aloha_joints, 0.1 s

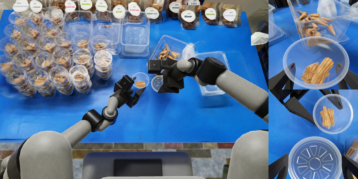R joints -28 55 -45 -123 1 38 -56, 404 -83 119, 2 46 -89, 100 -2 1, 68. L joints -1 39 -45 -100 19 -11 -4, 432 -6 49, 67 -71 -23, -72 -69 0, 54. Camera 42 36 869, 41 -2 -91, -2 -100 2
[-0.010, 0.684, -0.781, -1.751, 0.334, -0.185, -0.062, 0.61, -0.487, 0.959, -0.789, -2.145, 0.010, 0.656, -0.986, 0.76]

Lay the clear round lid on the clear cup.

[-0.010, 0.684, -0.781, -1.751, 0.334, -0.185, -0.062, 0.56, -0.582, 0.838, -0.804, -1.954, -0.128, 0.356, -1.235, 0.70]
